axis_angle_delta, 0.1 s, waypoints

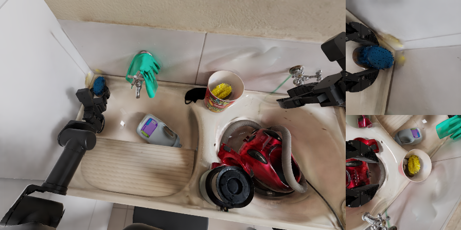R 502 -329 284, 30 30 -91, 71 -71 1, 53. L 597 468 30, 89 31 -33, 33 -94 0, 56. Camera 174 13 757, 41 6 -91, 14 -99 0

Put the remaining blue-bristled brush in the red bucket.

right position: 0.1 0.0 0.1; rotation: 0.77 0.50 0.40 0.5; gripper: 5.4
left position: -2.4 -1.8 2.8; rotation: 0.49 -0.86 -0.13 1.0; gripper: 3.0
